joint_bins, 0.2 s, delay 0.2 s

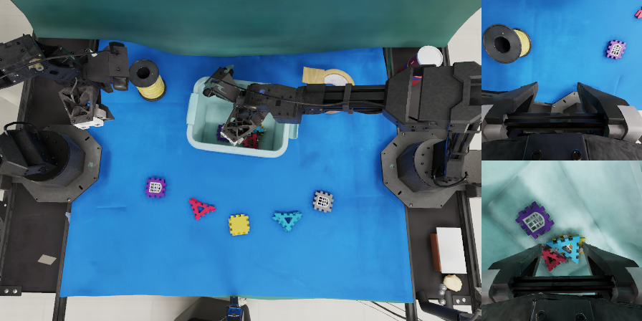R joints -12 30 -2 -4 58 31, 110 -7 43, 8 6 -100, 76 -65 2, 60. L joints 36 -36 45 -6 71 28, 103 296 185, 2 -20 -98, -99 -15 1, 60. Camera -158 20 819, 21 -2 -98, 1 -100 2

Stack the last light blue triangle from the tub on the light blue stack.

127 130 130 128 124 128 255 128 128 128 128 128 128 255
